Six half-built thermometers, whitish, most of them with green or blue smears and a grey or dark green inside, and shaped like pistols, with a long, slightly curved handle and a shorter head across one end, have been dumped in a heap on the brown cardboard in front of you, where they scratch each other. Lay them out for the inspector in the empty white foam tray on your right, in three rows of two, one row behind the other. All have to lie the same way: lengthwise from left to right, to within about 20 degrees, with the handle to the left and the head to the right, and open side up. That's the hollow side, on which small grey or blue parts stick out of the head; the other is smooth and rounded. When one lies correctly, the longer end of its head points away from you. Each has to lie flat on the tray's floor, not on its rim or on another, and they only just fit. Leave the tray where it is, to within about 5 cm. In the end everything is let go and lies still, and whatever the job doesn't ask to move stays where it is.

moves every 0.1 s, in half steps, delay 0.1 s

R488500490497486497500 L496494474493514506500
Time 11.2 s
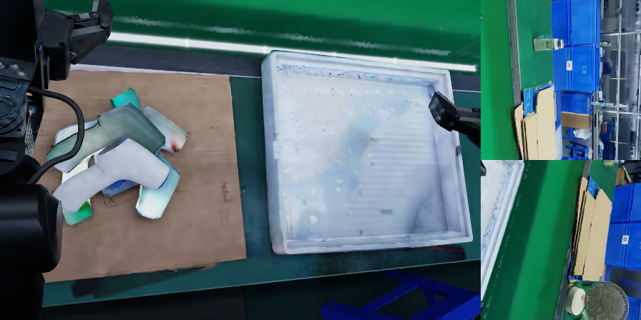C567 R627623317472557577593498536107e631619204 L486624328506526596600497495107e485621192

R476502483494470493500 L491490449486528511500
R473502479494464491500 L478484437483530516500e399464469
R475504479494466491500 L480484437483530516500e399458471
R475504479494466491500 L480484437483530518500
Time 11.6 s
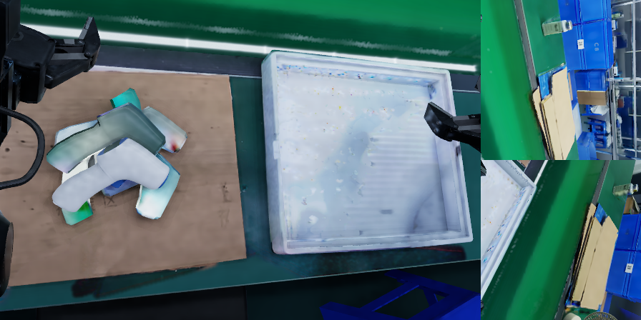C567 R621623313459561568584496554107e638616204 L485623318522536591597502476107e474617188

R474504477494466489500 L482488436483530516500
R474504477494464489500 L482490436483532516500
R472504477494464491500 L480494437483530516500
R473504479494466491500 L480498437483530516500
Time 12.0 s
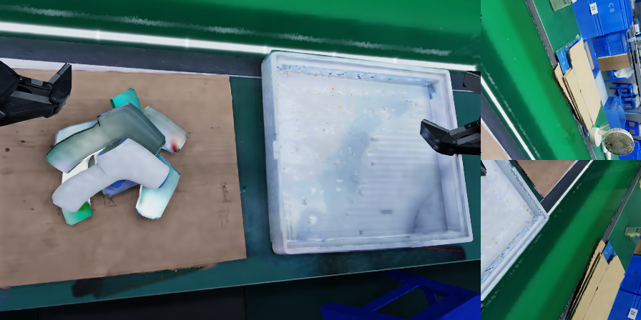C567 R615623309448566554567494574107e648611204 L482620305538550578588507453107e458607183

R472504477494464491500 L484500436481530514500
R472504477494464491500 L484504436481532514500
R473504479494466491500 L484506438483532516500
R471502480496464491500 L480514437483530516500
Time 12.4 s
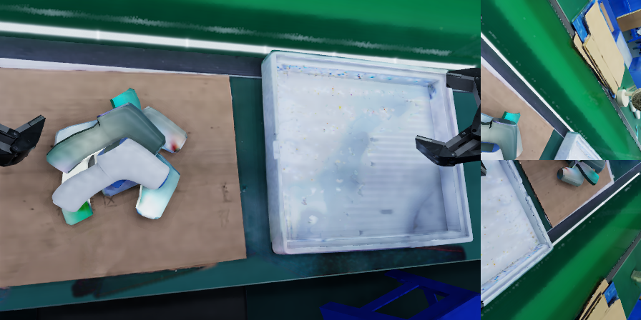C567 R609623304440571536546494588107e657606208 L480620292549563560573508432107e446595179

R473502479496464491500 L480518435481530514500
R473502479494464491500 L480520435481530514500
R476500483494468493500 L481518441483528514500
R484500491497480495500 L488514462488518509500
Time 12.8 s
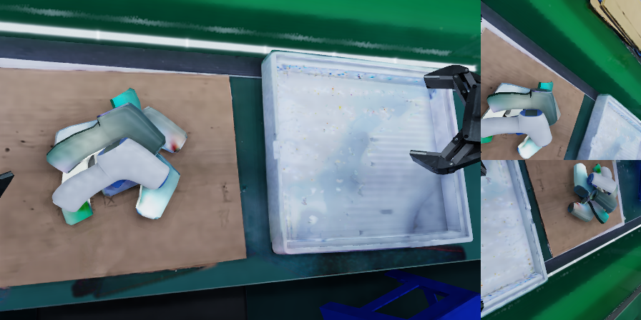C567 R603624299437576518522496597107e663601214 L477623279553575540555505417107e440584175

R486500493499482496500 L489510470492514508500
R485500489497482497500 L491508469492516508500
R488500490497484495500 L491510469492514508500
R490500494499486496500 L491508475493512506500
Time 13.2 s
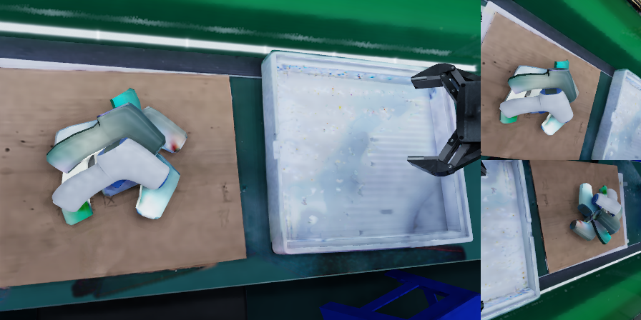C567 R600624297439579507508498600107e667598219 L475625271553580527543502410107e438578174

R493500495500488498500 L494506481495508503500
R490500494498488498500 L494504493
R490500494497488497500
R490500494499488496500
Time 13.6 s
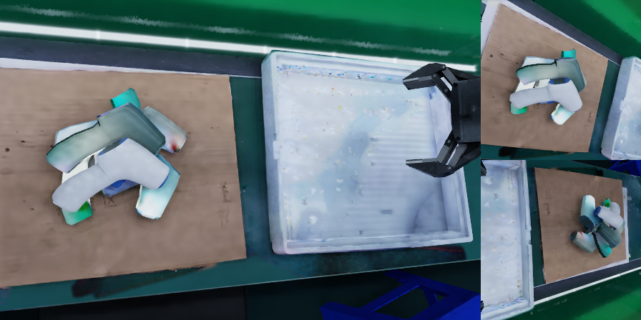C567 R599624296439579502500498600107e668597222 L475626269553582523540500408107e437576173

R490500494500488498500
R490500494498490498500
R493500495498490498500e513482520
R495498497500492498500e514482515
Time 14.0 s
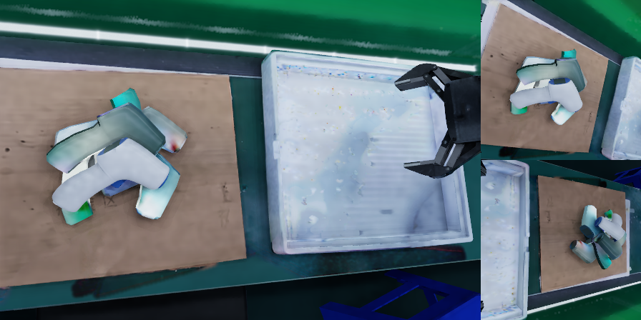C567 R596624294440580496493500600107e669595225 L475626269553582523540500408107e437576173

hold
hold
hold
hold
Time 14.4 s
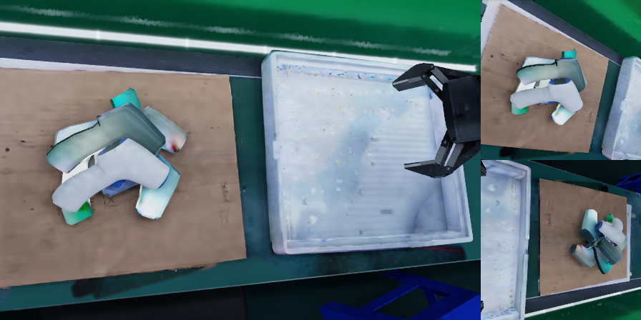C567 R596624294441581494490500600107e671593227 L475626269553582523540500408107e437576173

L520508500510510508494
L543516501519522514494
L560520495519528514490
L560522495518528515493
L560522495520528516491
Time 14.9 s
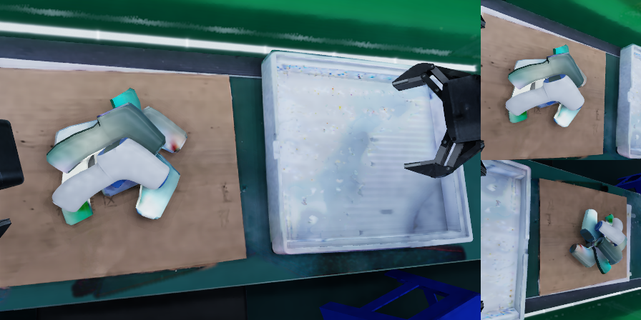C567 R596624294441581494490500600107e671593227 L483629271546584528523519405097e435573174

L560522493520528516494
L561522491519528514490
L562522493519528514493
L561522491518526515490
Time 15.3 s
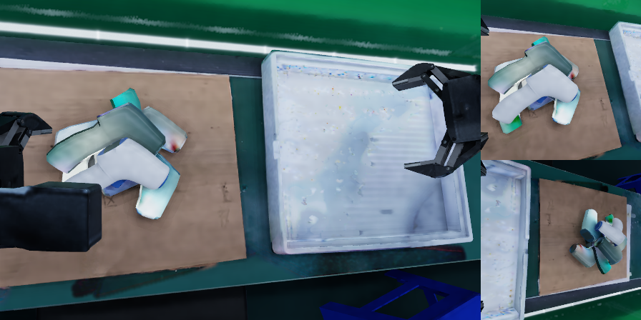C567 R596624294441581494490500600107e671593227 L492633271542585534504535406088e432570179

L559522491518528515493
L559522491518528515491
L559522491518528515493
L556518492518526515491
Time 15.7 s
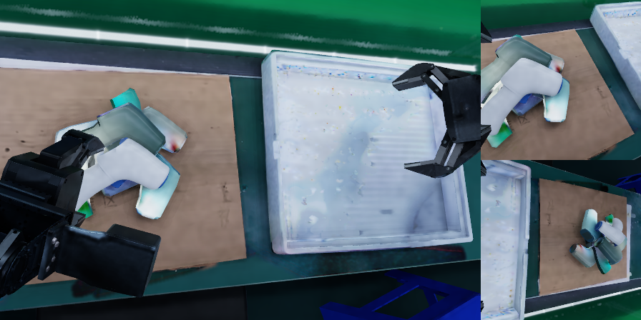C567 R596624294441581494490500600107e671593227 L503637271538584539483548414078e425563196

L545516492515524513493
L537514490511524514500
L526510486504512507500
L520508489503508503494
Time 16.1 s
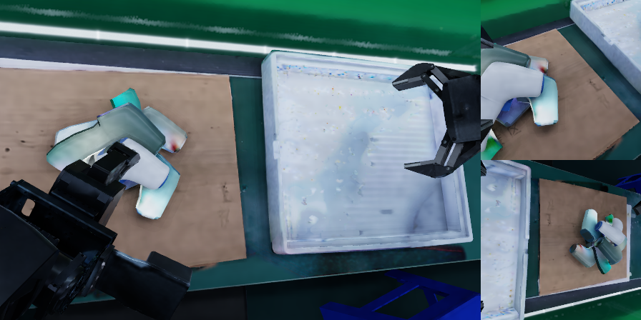C567 R596624294441581494490500600107e671593227 L510640272536582544467555423070e424552229

L521508493505510503494
L520508496505510505500
L516506497505508505500
L518504496505506503500
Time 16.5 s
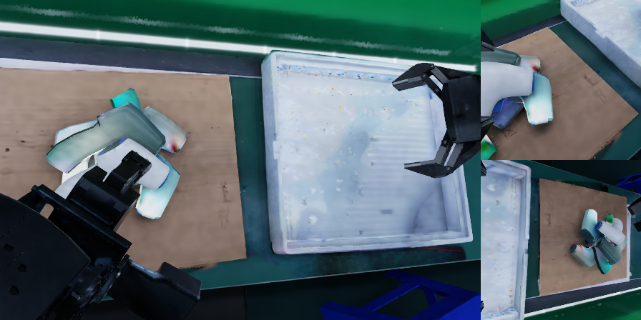C567 R596624294441581494490500600107e671593227 L514641271536582545461557428065e427553239

L518504496505506503500
L518504496505508503500
L511502495
L503502495e500510498
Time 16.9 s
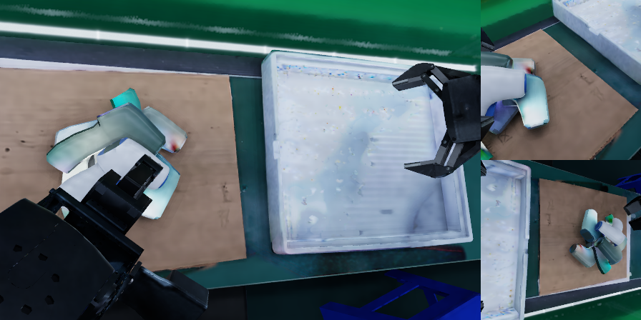C567 R596624294441581494490500600107e671593227 L517642271536581546456558432065e430556245

L500500498e496508493
hold
hold
hold
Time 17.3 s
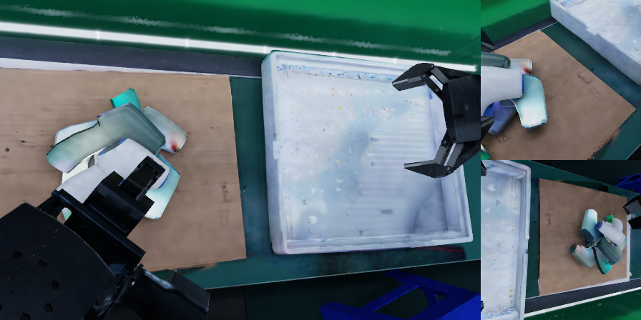C567 R596624294441581494490500600107e671593227 L517642271536581546456558432065e431557246

L511524514500498500494
L523548528500498500494
L524542523500498500495
L521538520
L521540522
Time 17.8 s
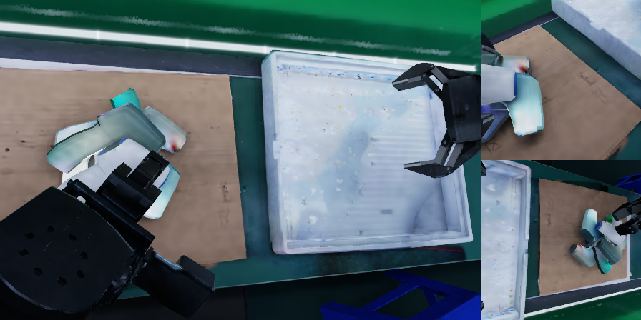C567 R596624294441581494490500600107e671593227 L520650275535581547457558431059e434564250

L519536520
L516528515
L510516508500502498460
L504506501500500498460
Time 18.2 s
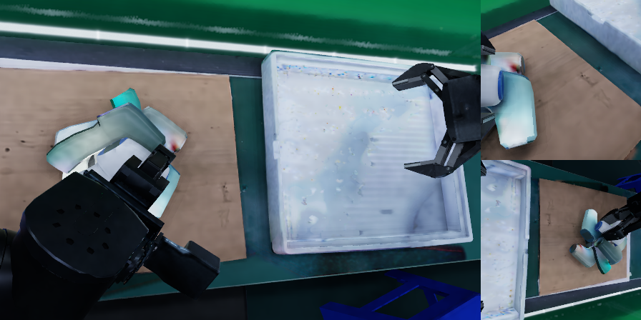C567 R596624294441581494490500600107e671593227 L523656279536581546457558431053e438569253

L498500502500500500460
L498500502500500500460
L498500502500500500460
L498482502
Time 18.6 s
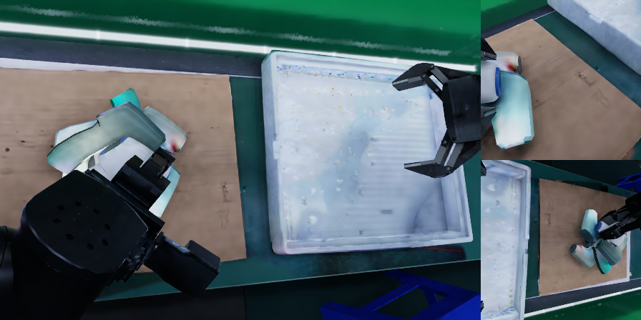C567 R596624294441581494490500600107e671593227 L524657279536581546457558431048e437568253

L498466500
L502436500
L502416502
L505400503
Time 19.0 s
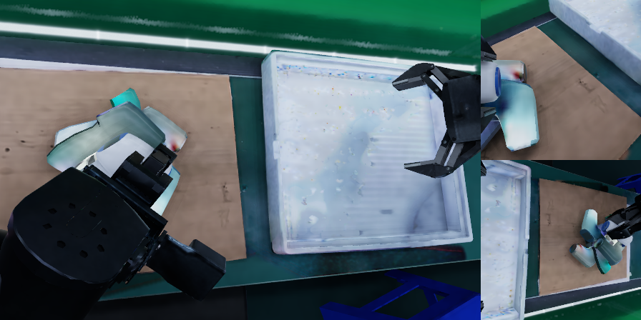C567 R596624294441581494490500600107e671593227 L523648279536582545457557431048e436564252

L503396505
L505432505
L504472507
L502496500
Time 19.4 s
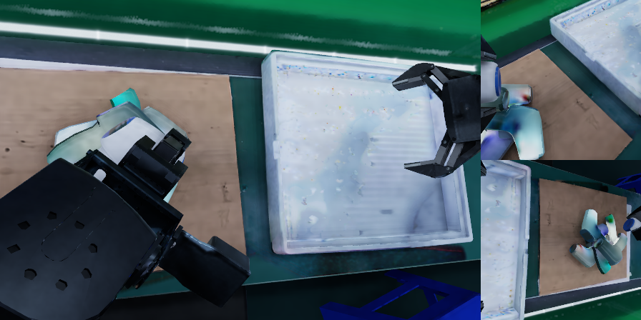C567 R596624294441581494490500600107e670593226 L523633279536581546457558431048e433557250

hold
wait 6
R476494495509504512493 L508500507487494495490
R455488489518508525493 L513500513473490488490
R446488479519510529488 L515492530471486482490
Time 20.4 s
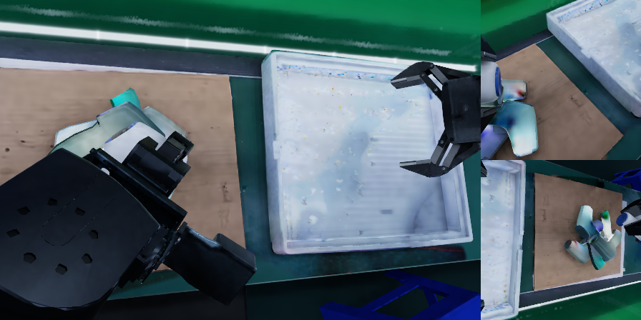C567 R593623294437578500492494599104e669595223 L525634278538584539459553426048e432557249

R448490479517512529492 L513492530472486484490
R446488479517510529488 L515492530472486484490
R449488481519510529492 L514494528472486484490
R449488481519510529488 L512496528472486484490
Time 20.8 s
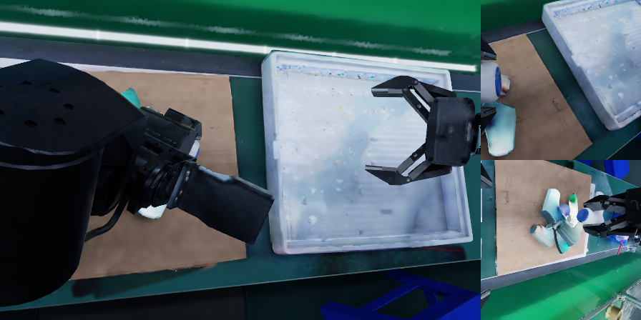C567 R582619291423562515501478597091e660603208 L529633281545586523472538412048e431559245

R449490481517512529492 L514498528472486484490
R446490479517510531488 L514498528470486484490
R446492477517510531492 L514498526470488484490
R451494480515510530488 L514498526470486484490
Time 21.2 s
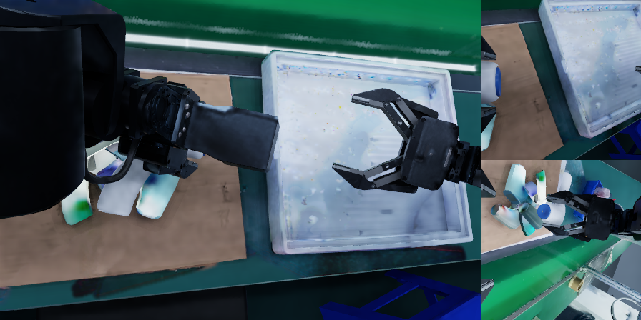C567 R569615288412537531517462591076e649606193 L533632285555583505485517403048e432561247

R448494479515510530492 L515500521468486485490
R449494481516510527488 L515498521468488485490
R447494481517510529492 L513500524470488484490
R469498488508506517495 L513500524470486484490
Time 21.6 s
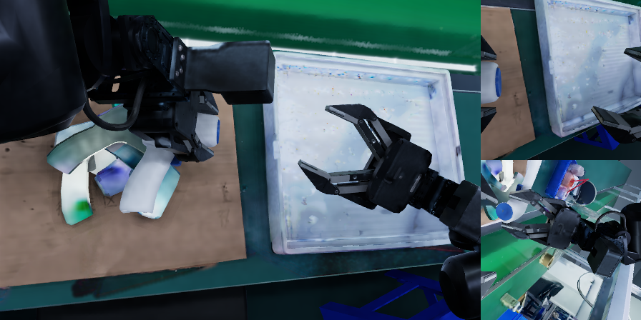C567 R560612286410516540529455584064e642606185 L536631288564577493493497400048e434563250

R490506494 L515500521468486485490
Re515496505 L515500521468488485490
Re518496506 L515502521468488485490
R499504496 L515502521468486485490e519510520
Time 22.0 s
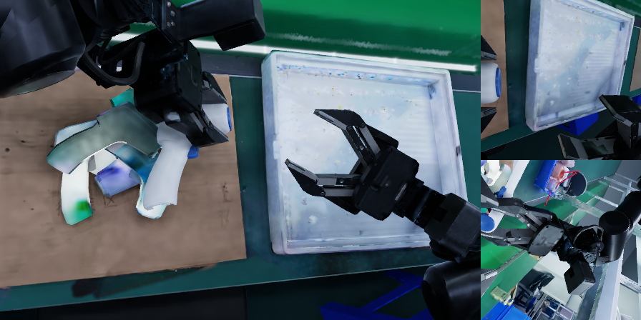C567 R557612285410511542533455583062e640606183 L539630291573565481499474404048e437566253

L515502521468486485490e519510520
L511502522468488486490
L513502522470488486490
L515502521468488485490
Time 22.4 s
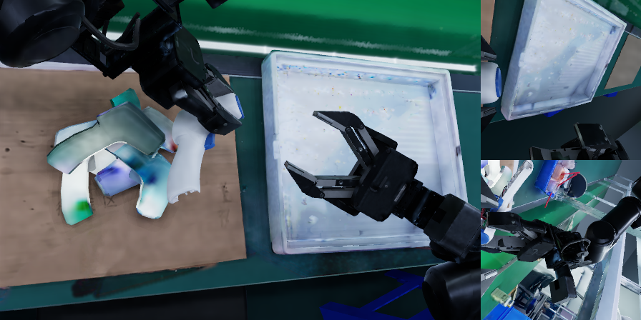C567 R557612284410511542533455583062e641606183 L543630295583549474503449414048e441569258

L514502519468488485490
L515504521468486485490
L514502519468486485490
L514504519466488487490
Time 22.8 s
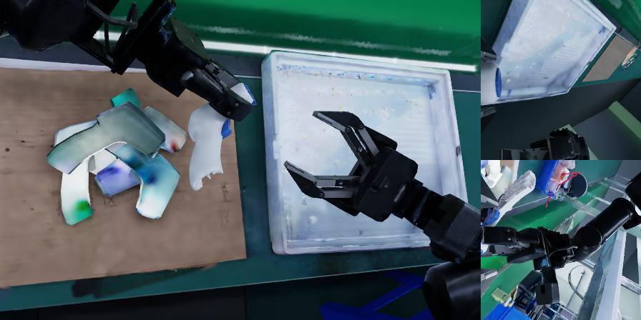C567 R557612284410511542533455583062e641605183 L546629298590534472503432427048e445573260

L514502519466488485490
L514502519468488485490
L512506518468488486490
L514504519468488485490
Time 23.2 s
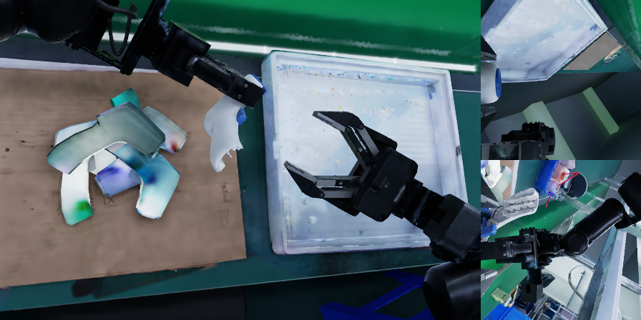C567 R557612284410511542533455583062e641605183 L550628302595516473499416445048e450578262

L514502519468488485490
L508506510480492492490
L506504509484494493490
L507500513479492490490
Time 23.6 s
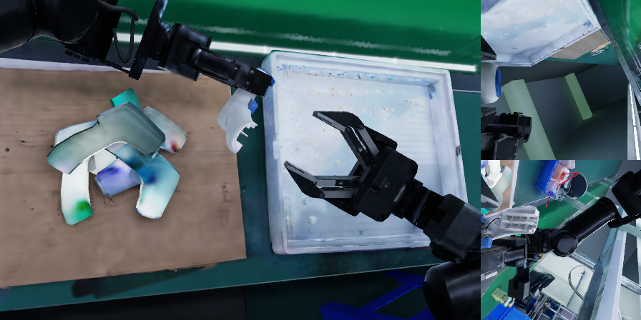C567 R557612284410511542533455583062e641605183 L553628305597503477494408462048e455582264

Re508500507 L509504512480492492490
Re508500507 L504506507489496496490
L503504505491496496490
L504502507487494495490
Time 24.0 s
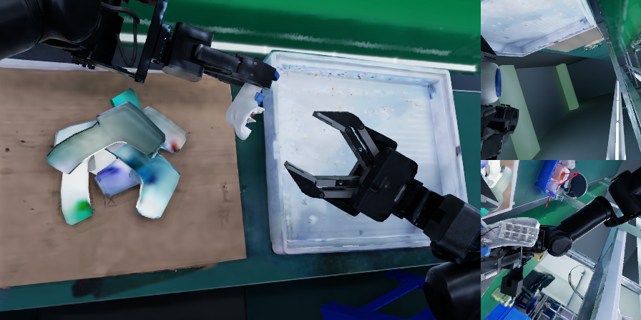C567 R557612284410511542533455583062e642605183 L554627307598495481490405472048e458584264

L506504507484494493490
L506502509484494493490
L504502507489496494490
L501504504
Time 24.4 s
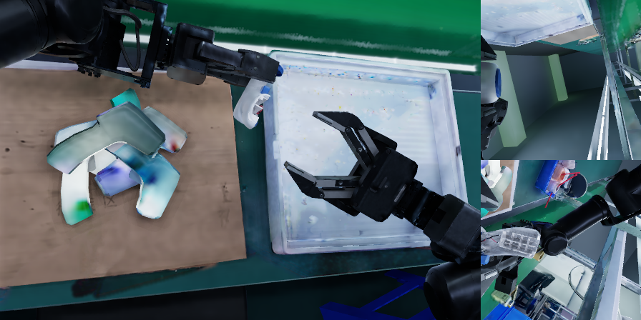C567 R557612284410511542533455583062e642605183 L556627308598489486486403481048e460586264

L498504502
hold
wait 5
R477502515499498504493
R461504527497496507493
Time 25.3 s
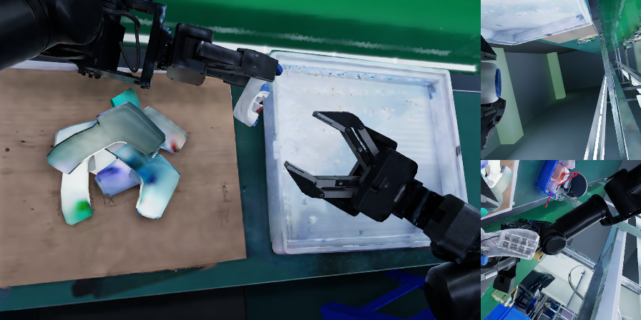C567 R557612285410511541533456583061e642606184 L555627308598488487486403482048e460587265

R457502530499496506495
R475500518
R480502511
R478504511
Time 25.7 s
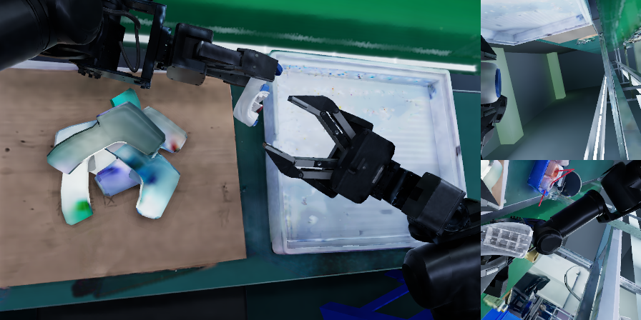C567 R550613289409508540533458584055e639611191 L555627308598488487486403482048e460587265

R476502511e499510523
R480500511e505508521
R487502505
R491502504
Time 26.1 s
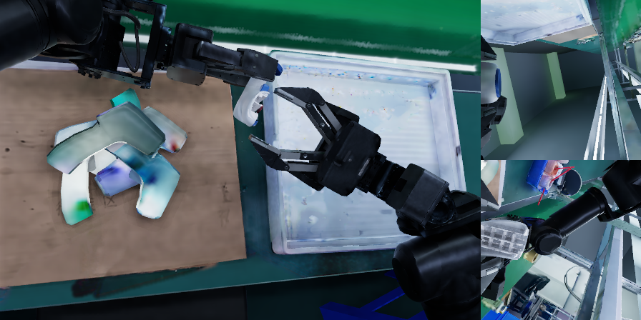C567 R546613291409508540533458584055e638613194 L555627308598488487486403482048e460587265

R491504504
R489502505
R489502506
R491502506e505504513
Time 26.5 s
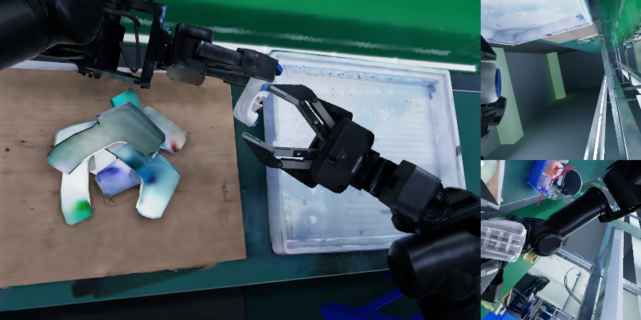C567 R544613291408508539532458585055e637614195 L555627308598488487486403482048e460587265

R493502506e509502512
R496502501500500500460
R498502500500500500460
R500502500498500500460
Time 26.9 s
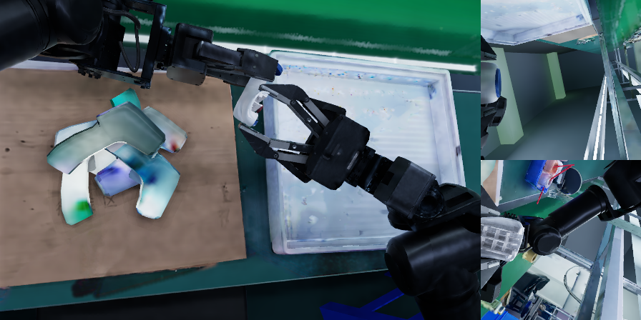C567 R543613292409508540533457584043e638614197 L555627308598488487486403482048e460587265

R500502498498500500460
R500502498500500500460
R500502500500500500460
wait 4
L502498500500500500514
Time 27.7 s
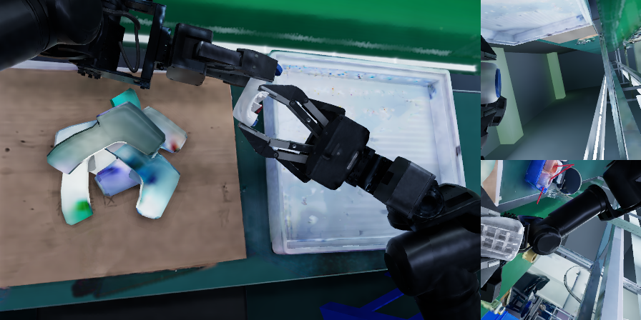C567 R543613292409508540533458584042e638614197 L555628308598488487486403482048e460587265

L502500500500500500514
L500498500500500500512
hold
hold
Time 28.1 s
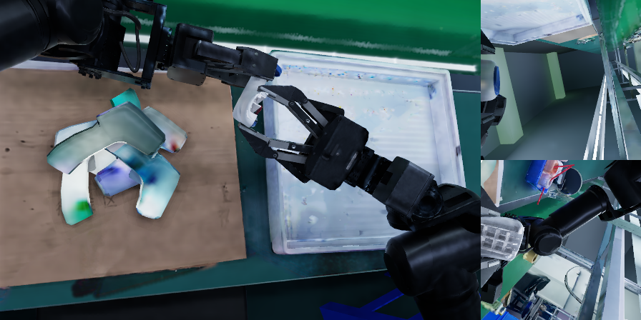C567 R543614292409508540533458585042e638614197 L556627308598488487486403482060e460587264

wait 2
L478504503
L456506506
L443512511
L443512511
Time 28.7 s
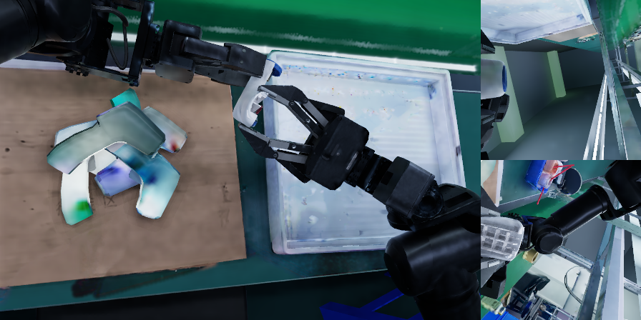C567 R543614292409508540533458584042e638614197 L549628309598487486485403482060e458586263

R527512500493498487490 L454514498509500512500
R555526500489498476490 L464516487517498521500
R556520502491500477490 L476506485516500517500
R556522502489500476490 L478506482514500517500
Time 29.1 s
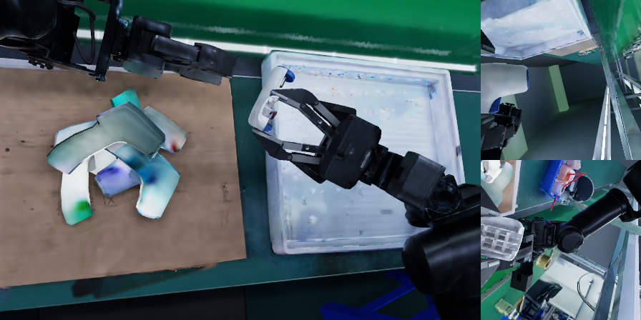C567 R549617292410520538528459587042e642612197 L542630308599497487494403476060e452583261

R564526502488500474490 L476508483519500520500
R556520502491500477490 L476506485516500517500
R555522500489498478490 L476504485516500517500
R564526500488498474490 L474508483519500520500
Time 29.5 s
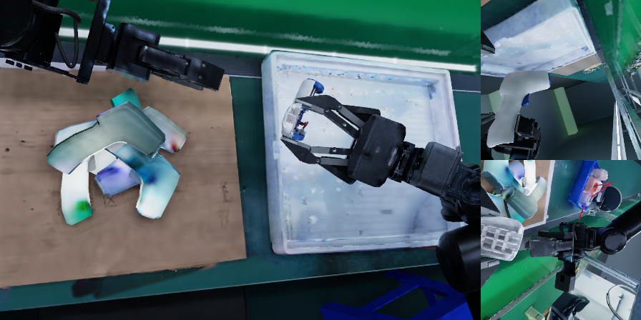C567 R560622292414538535521463590042e649609198 L537632305598512487507407465060e445579256

R556522504491500477490 L477506487516500517500
R556520504491500477490 L478506484516502517500
R564526502488500472490 L476508483519500520500
R556520504491500477490 L477506487514500517500
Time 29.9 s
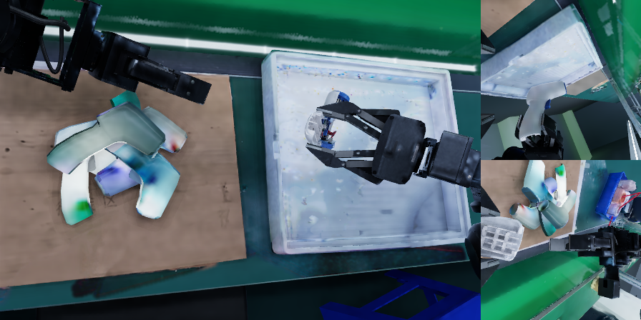C567 R572627292422555530514468594042e655605200 L532634302596528490520414454060e439575251

R554518504491498477490 L476506483514500517500
R564526502486498472490 L473510481519500522500
R557518506491498477490 L478506484516500517500
R555518506493498477490 L480506484516502517500
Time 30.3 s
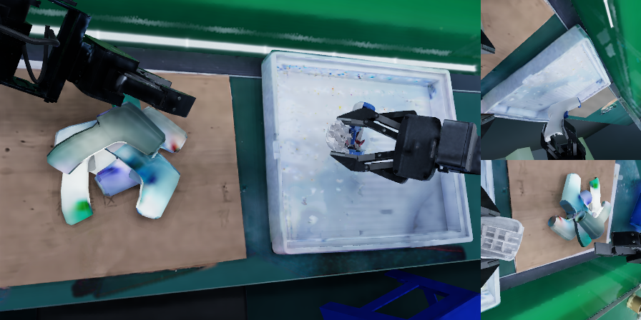C567 R585632292434571524507475596042e662600206 L527636298590543495533424443060e433570245

R566526504488500472490 L473510481519500520500
R557520506491500477490 L478506484514500517500
R557520506491500477490 L478508482514500517500
R566526504486500472490 L473510481519502520500
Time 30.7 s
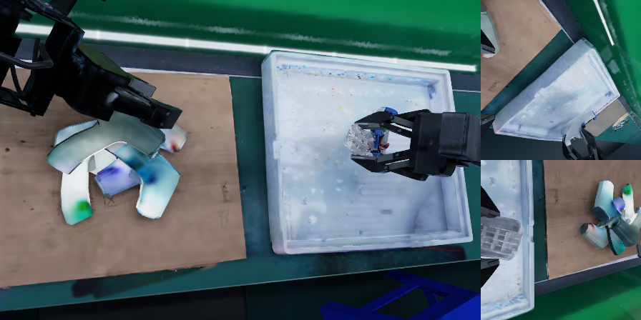C567 R595636293445582518504481598042e667596210 L522638296584554500542435436060e430568240

R556522504489498478490 L478508482514500517500
R556520504491498477490 L480506484514500517500
R566526502488498472490 L473510481517500521500
R556522504491498475490 L478508482514500517500
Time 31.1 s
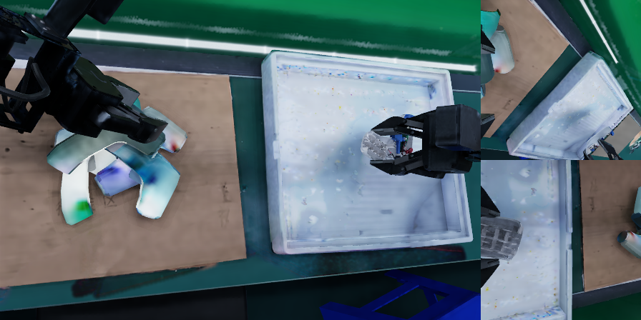C567 R607641293460591510500489599042e672590216 L517640293576565507550450429060e427565235

R556520504489498476490 L477508480514502517500
R566524502486500472490 L473510481519502520500
R557520506491500477490 L478508482514500517500
R556520504491498477490 L479508480514500517500
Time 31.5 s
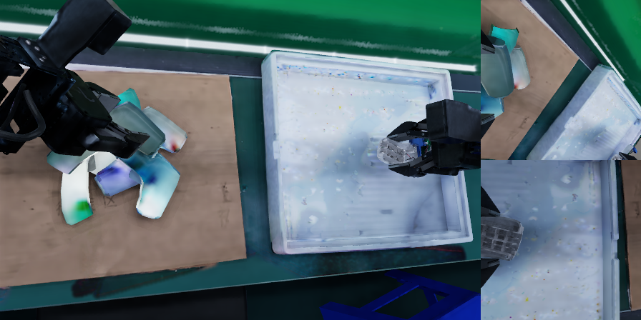C567 R619646293476597501498498600042e676584223 L512641290566574516556466424060e425562229

R566526502486498472490 L475510481517500521500
R559520506489500476490 L479510480514500517500
R528508506497500488490 L476512477514500519500
R507500505 L468514474520500526500
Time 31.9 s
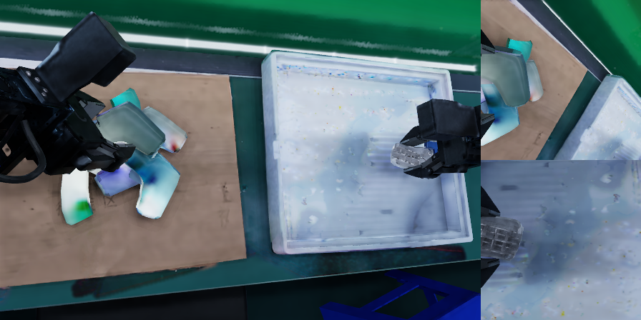C567 R630650293492600494498506600042e678580228 L506643287553580527560487421060e423560223

L483510479512502516500
L487508478509502512500
L478510482514500517500
L481510478512500516500
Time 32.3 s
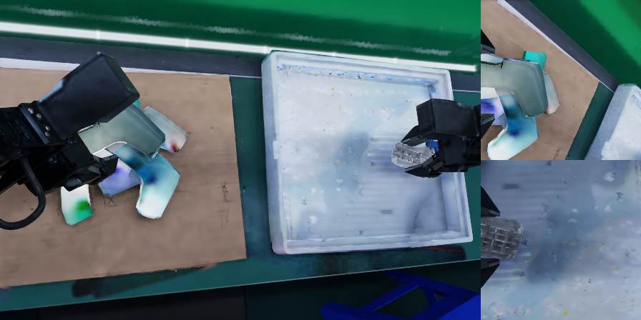C567 R630650293492600494498506600042e678580229 L502644284544583535561502420060e422559220

L490508484506500509500
L491508488504500507500
L489508488506500509500
L491506488506500509500
